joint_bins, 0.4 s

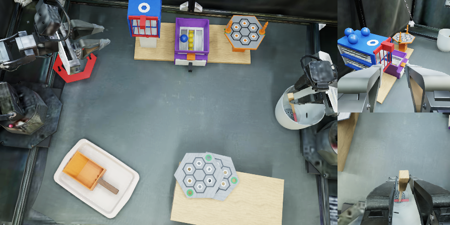R joints -54 -47 52 34 71 -72, 76 -278 184, -11 56 -82, 98 19 0, 14. L joints 30 -55 61 9 8 -9, 151 214 270, 49 -83 -27, -86 -51 0, 29. Camera -225 24 916, 29 2 -96, 10 -99 1

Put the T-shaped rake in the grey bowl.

146 133 129 117 116 145 0 128 128 128 128 128 128 117
